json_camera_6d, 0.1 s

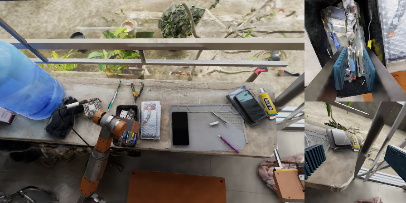R 509 187 655, 11 -76 64, 93 -15 -34, 88. L -121 107 828, 14 20 97, 96 22 -18, 20. Camera 870, -10 -35 -93
{"right": {"position": [0.509, 0.187, 0.655], "rotation": [-0.352, -0.637, -0.686, 0.929, -0.149, -0.339], "gripper": 0.088}, "left": {"position": [-0.121, 0.107, 0.828], "rotation": [0.251, -0.954, 0.163, 0.958, 0.222, -0.180], "gripper": 0.020}}

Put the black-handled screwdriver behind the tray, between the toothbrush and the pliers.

{"right": {"position": [0.511, 0.189, 0.656], "rotation": [-0.353, -0.637, -0.686, 0.929, -0.149, -0.340], "gripper": 0.088}, "left": {"position": [-0.122, 0.115, 0.838], "rotation": [0.255, -0.953, 0.165, 0.958, 0.225, -0.179], "gripper": 0.019}}
